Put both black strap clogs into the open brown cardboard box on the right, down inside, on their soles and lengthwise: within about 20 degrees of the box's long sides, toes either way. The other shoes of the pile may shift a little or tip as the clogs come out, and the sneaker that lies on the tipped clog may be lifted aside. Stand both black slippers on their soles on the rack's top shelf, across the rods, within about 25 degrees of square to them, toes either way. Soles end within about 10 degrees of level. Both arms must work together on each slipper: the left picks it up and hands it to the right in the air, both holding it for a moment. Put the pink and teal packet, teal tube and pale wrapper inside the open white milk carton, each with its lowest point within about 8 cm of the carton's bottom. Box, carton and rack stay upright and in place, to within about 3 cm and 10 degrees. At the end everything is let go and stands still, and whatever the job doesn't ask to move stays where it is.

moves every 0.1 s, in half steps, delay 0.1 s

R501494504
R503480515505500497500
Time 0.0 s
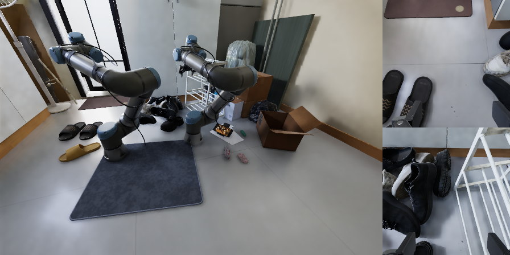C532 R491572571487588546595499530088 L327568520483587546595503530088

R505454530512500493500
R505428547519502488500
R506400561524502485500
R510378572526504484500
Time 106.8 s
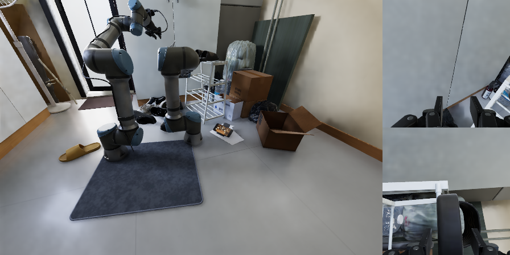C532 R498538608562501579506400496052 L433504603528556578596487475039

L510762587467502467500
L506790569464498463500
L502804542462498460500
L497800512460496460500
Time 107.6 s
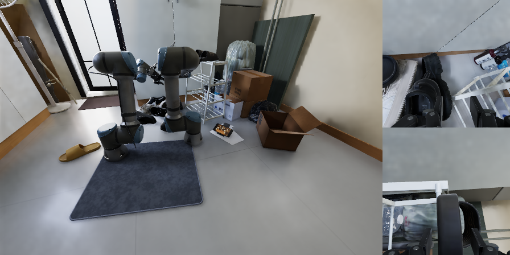C532 R498538608562501579506400496052 L434602614556565551578438494039

L501628443479494476500
L501578461485496486500
L500534482493498494500
L501508496
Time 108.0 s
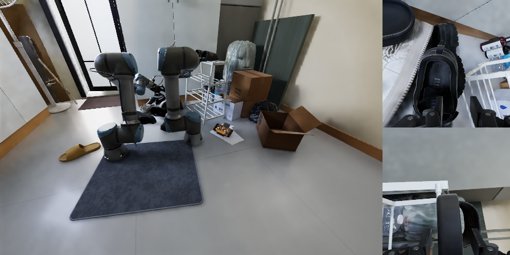C532 R498538608562501579506400496052 L434623605563563545569428505039

hold
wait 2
R496500499497498497500
R489500493486492489500
R477500484475482478500
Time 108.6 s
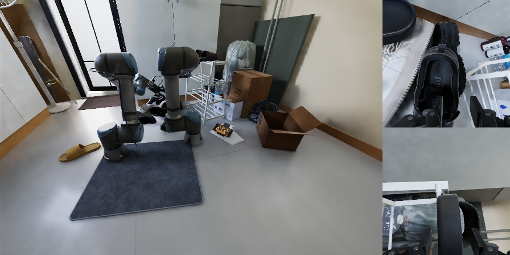C532 R498538608561501579504400498052 L434624605563563545569427505039

R465502473462472468500
R453510462454466460500
R444522450449460455500
R439536438448454451500
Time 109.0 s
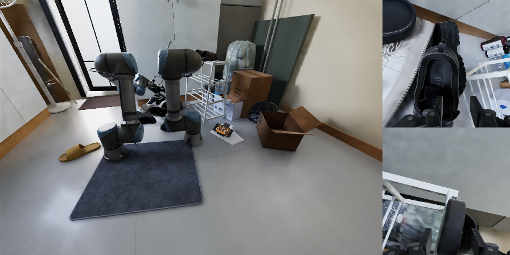C532 R491539602547510587482404521052 L434624605563563545569427505039

R435548429450450451500
R436558425454450452500
R438562424461452458500
R447558430468458464500
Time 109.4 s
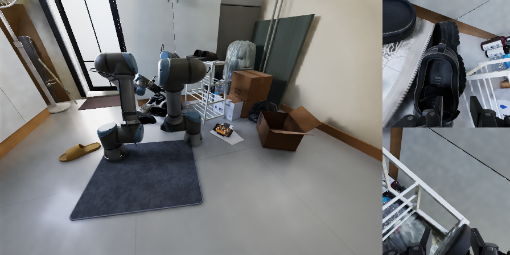C532 R479547590525527593446424537052 L434624605563563545569427505039

R458548443478466472500
R473532465486480482500
R487516485494490492500
R497504497
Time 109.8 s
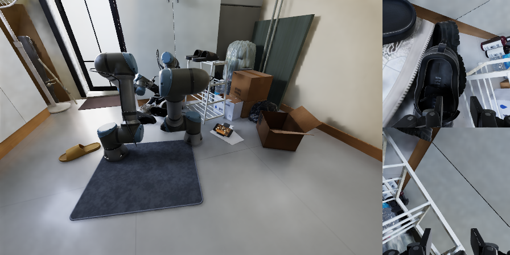C532 R473555581512537592429439534052 L434624605563563545569427505039

hold
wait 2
R498504500
R496516499494496492500
R491536496485490484500
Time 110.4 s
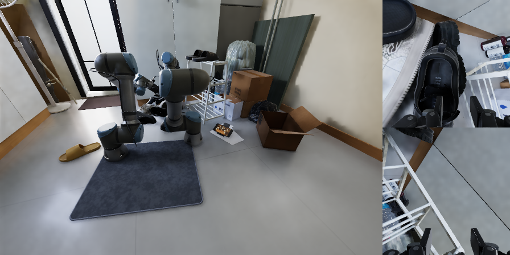C532 R472556580512538592428440534052 L434624605563563545569427505039

R485558492475482476500
R480572487468478470500
R478588480464472463500
R476598472458466459500
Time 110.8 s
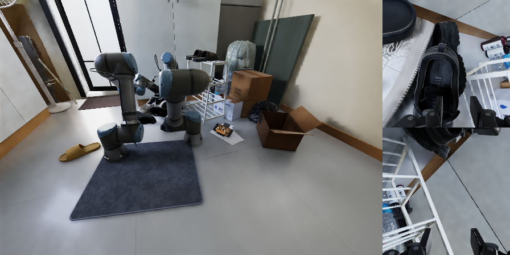C532 R470566579509550586416458533052 L434624605563563545569427505039

R474608463455458456500
R475614451450452457500
R475618441449448457500
R476616428448444461500
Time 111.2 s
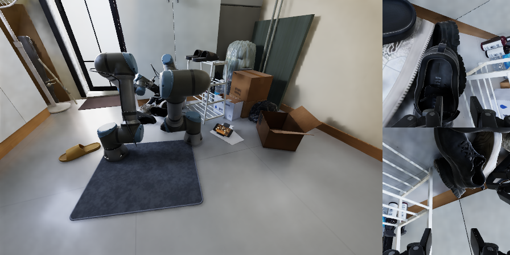C532 R465586571504572570402491516052 L434624605563563545569427505039

R478614419447440463500
R480608409448438467500
R484600404451438472500
R484588402454440479500
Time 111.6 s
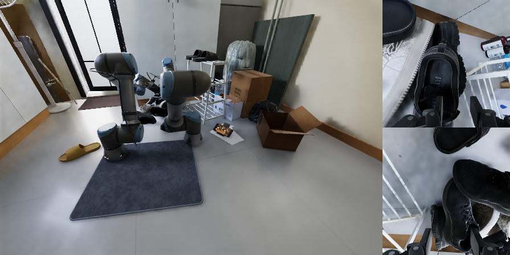C532 R461606556502590543403513478052 L434624605563563545569427505039

R488578403454442485500
R490566405458446488500
R493554410463452491500
R494542421468460495500
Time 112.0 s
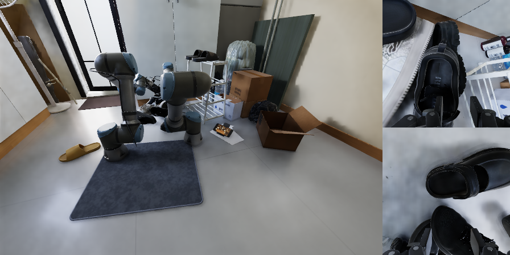C532 R459620539500599517419510442052 L434624605563563545569427505039

R495532433474466498500
R496522450480474499500
R497514469488484499500
R499506487494494501500
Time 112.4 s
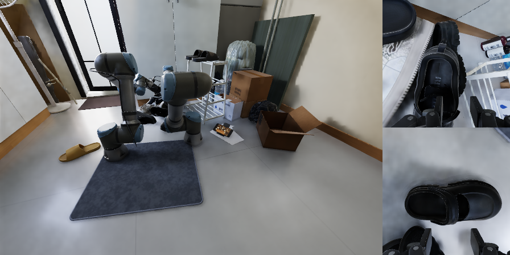C532 R459625528500600502432502427052 L434624605563563545569427505039

hold
hold
hold
hold
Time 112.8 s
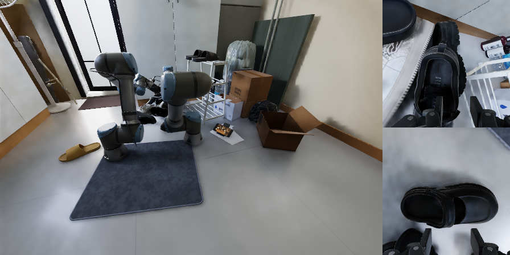C532 R458626527500600500434500425052 L434624605563563545569427505039

R499516504
R498558510
R495610513
R497640505
R499634494
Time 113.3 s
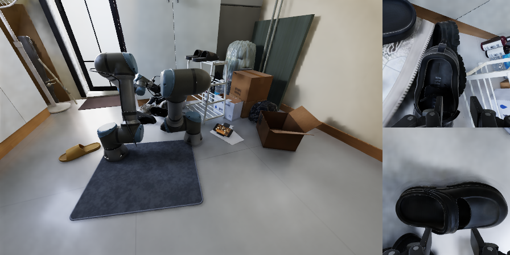C532 R458635528500600500434500425052 L434624605563563545569427505039

R503594488
R502544492
R500510498
hold
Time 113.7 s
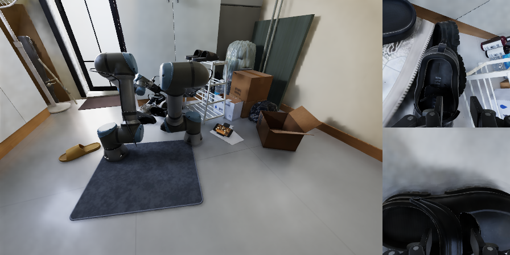C532 R458653527500600499434500425052 L434624605563563545569427505039

hold
hold
R500500500500498500460
R500500500500498500460
R500500500500500500460
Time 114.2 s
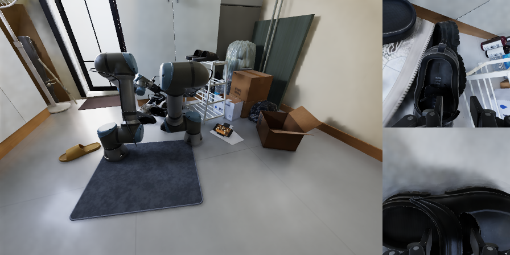C532 R458653527500600499434500425044 L434624605563563545569427505039

R500500500500500500464
R500500500500500500477
R500500500500500500478
R500500500500500500478
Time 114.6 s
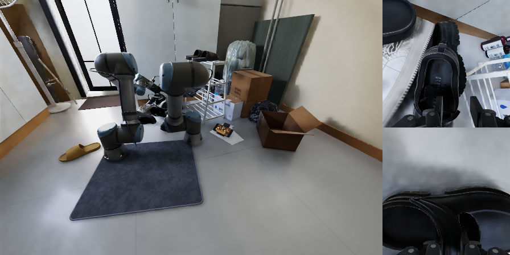C532 R458653527500600499434500425022 L434624605563563545569427505039

hold
hold
hold
hold
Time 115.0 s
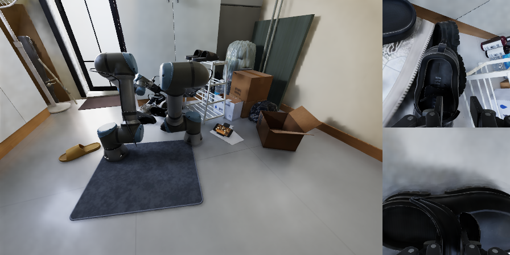C532 R458653527500600499434500425022 L434624605563563545569427505039

R507472496
R514444491
R521402489
R522384487
R521368489
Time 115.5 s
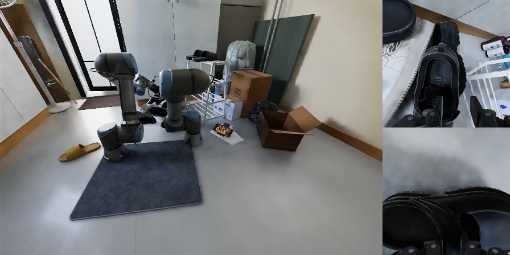C532 R460645525500600499434499425022 L434624605563563545569427505039

R519368490502502500490
R526390502501518496490
R534412512499534494490
R542432520498544491490
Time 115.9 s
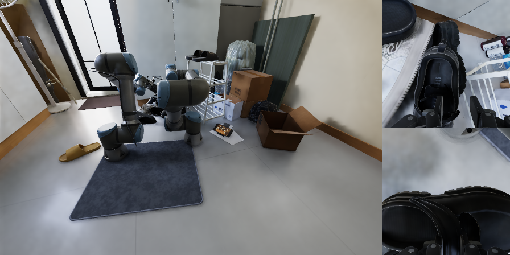C532 R465620524501600499430500429022 L434624605563563545569427505039

R543434518497544493490
R541438516498544491490
R542438514498546491490
R540440512500546492490
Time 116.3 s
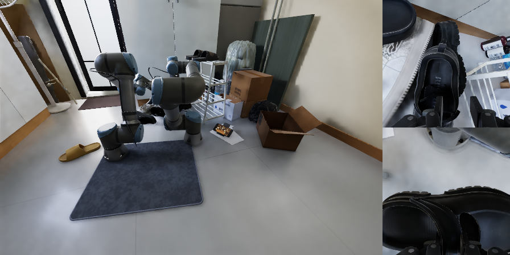C532 R473609527506600497413504451022 L434624605563563545569427505039

R543440510500546492490
R541442508500544492490
R542440506500544492490
R543442502500544492490
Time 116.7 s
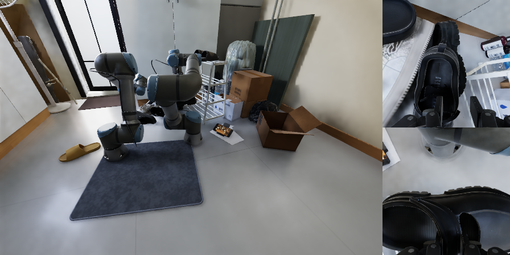C532 R480598528510599494403508477022 L434624605563563545569427505039

R543440500500544490490
R541442500500544490490
R540442497500544490490
R540442495500546490490
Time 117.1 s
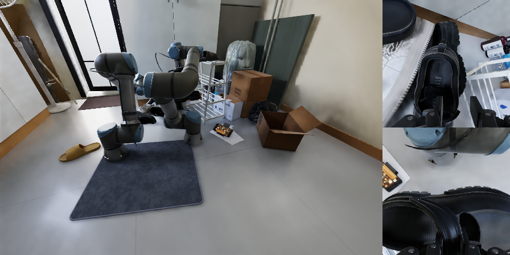C532 R487589528513599491401514501022 L434624605563563545569427505039

R541442493500544490490
R541442491501544488490
R540442489501544488490
R538442486501544488490
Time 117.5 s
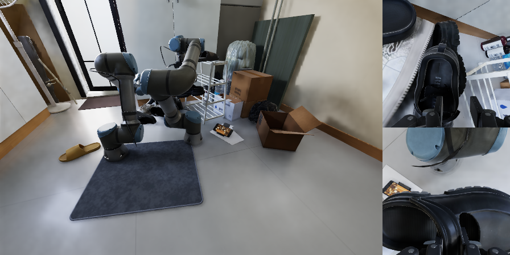C532 R495577527517598487408521532022 L434624605563563545569427505039

R538442486503544488490
R537444484503544488490
R537444482503544488490
R534444479501544488490
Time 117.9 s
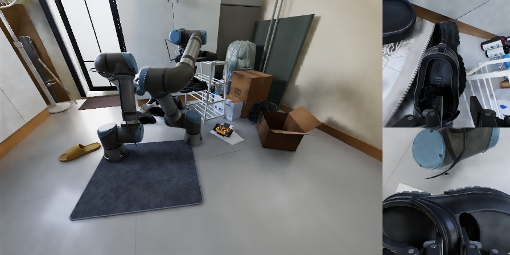C532 R501568524520596483420526554022 L434624605563563545569427505039

R534444479501544486490
R532444477501544486490
R533444475503542486490
R531444474503542486490
